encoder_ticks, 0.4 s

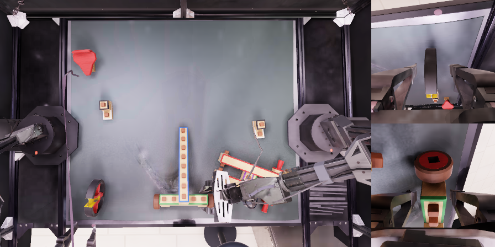R joints 27 11 32 22 14 -166, -222 -65 55, -35 46 -82, -92 2 40, 46. L joints -69 19 5 12 92 24, -290 305 105, 50 -5 -86, 12 99 1, 48. Camera 0 -1 846, 4 -1 -100, -1 -100 1
2356,2173,2411,2298,2213,165,46,1268,2267,2105,2186,3095,2319,48

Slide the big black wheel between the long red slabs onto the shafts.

2350,2077,2437,2238,2283,223,47,1268,2267,2105,2186,3095,2319,48
